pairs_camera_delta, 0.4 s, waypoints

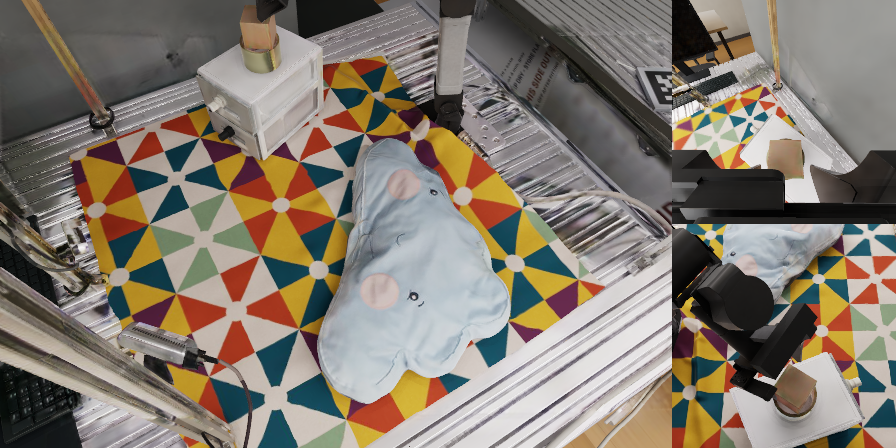R -138 -435 869, -75 29 59, 7 -86 51, 74. Camera 869, 1 -50 -87

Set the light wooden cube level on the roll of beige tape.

position x=+41 y=-14 z=-32 rotation rx=+0.0 ry=+1.0 rz=-0.7 grip=+1
